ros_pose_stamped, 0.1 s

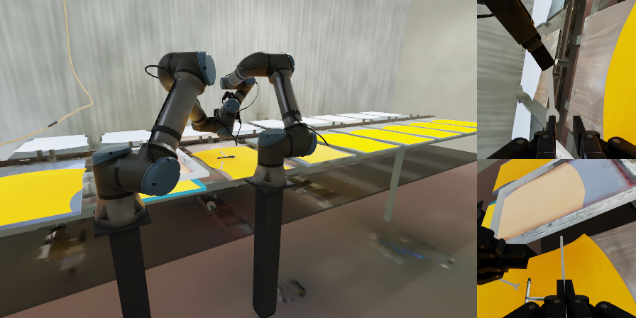R 619 -378 211, -20 72 -66, 90 -12 -41, 4. L 552 -305 202, 89 -15 -43, -45 -18 -88, 22. Camera -823 330 438, 83 -48 -29, -50 -87 0
right_pose: {position: {x: 0.6195, y: -0.3782, z: 0.2108}, orientation: {x: -0.736, y: -0.539, z: -0.144, w: 0.384}}
right_gripper: {position: 0.0038}
left_pose: {position: {x: 0.5520, y: -0.3055, z: 0.2018}, orientation: {x: -0.623, y: 0.570, z: -0.448, w: 0.293}}
left_gripper: {position: 0.0218}

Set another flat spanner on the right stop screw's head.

right_pose: {position: {x: 0.6520, y: -0.4175, z: 0.2396}, orientation: {x: -0.736, y: -0.540, z: -0.145, w: 0.383}}
right_gripper: {position: 0.0000}
left_pose: {position: {x: 0.5235, y: -0.2960, z: 0.1913}, orientation: {x: -0.527, y: 0.691, z: -0.414, w: 0.271}}
left_gripper: {position: 0.0216}
